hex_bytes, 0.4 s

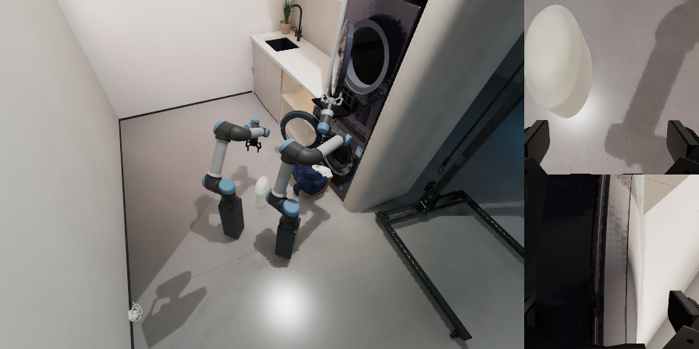R 499 887 1576, 30 -53 79, -95 -10 29, 85. L -87 1574 1706, -9 91 -40, -98 0 21, 85. Camera 2073, 0 74 67, 100 0 0

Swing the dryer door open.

80D9157DC8337E97A0006800800800800800800000
